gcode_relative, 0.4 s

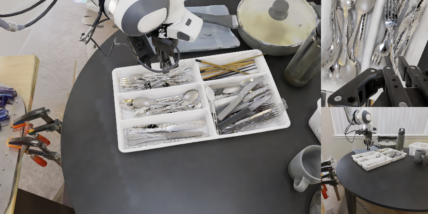R 549 230 95, -2 -4 -100, -32 95 -3, 17. Camera 517 -243 766, 1 45 -89, 100 -6 -2

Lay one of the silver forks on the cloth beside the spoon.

G91 G1 X0.0 Y0.5 Z-3.3 A0.2 B0.0 C0.3 S17.5
